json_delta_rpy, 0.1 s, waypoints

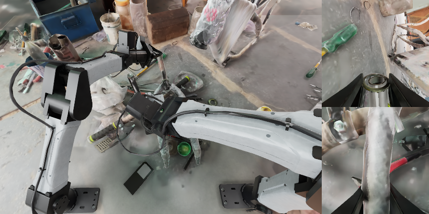R 256 5 64, 40 7 -91, 19 -98 1, 29. L 604 0 93, 50 -77 -41, -2 -48 88, 37. Camera 56 0 551, 48 -2 -88, -2 -100 1

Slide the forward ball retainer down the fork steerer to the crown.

{"right": {"position": {"x": -0.9, "y": 0.5, "z": -2.0}, "rotation": {"roll": 0.0, "pitch": 0.2, "yaw": 0.3}, "grip": 0.20}, "left": {"position": {"x": -6.9, "y": -2.2, "z": 1.5}, "rotation": {"roll": 0.3, "pitch": 0.8, "yaw": -0.8}, "grip": 0.27}}
